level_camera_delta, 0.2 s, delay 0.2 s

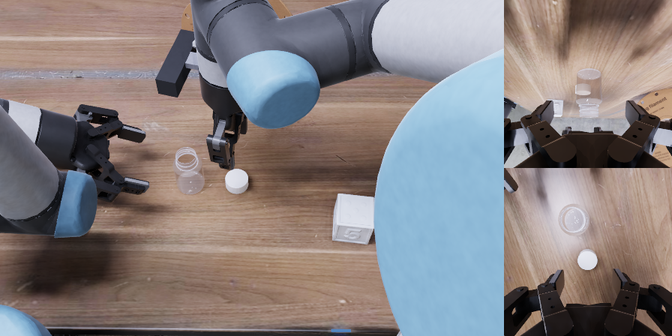R -29 616 461, 0 100 0, 26 0 96, 58. L -165 644 450, 81 57 13, -16 0 99, 85. Camera 722, 0 83 56, 100 0 0

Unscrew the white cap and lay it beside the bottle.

done
